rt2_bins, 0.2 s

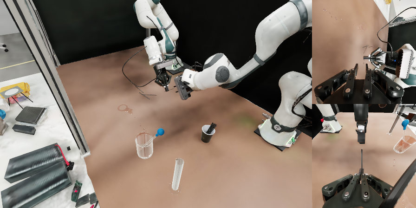R 386 -42 165, -1 61 -79, 100 3 1, 3. L 384 55 226, 1 -76 -65, 1 -65 76, 30. Camera 924 659 789, -41 -64 -65, -84 54 0

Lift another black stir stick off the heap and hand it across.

0 128 129 129 129 130 125 254 128 126 127 128 128 128 172
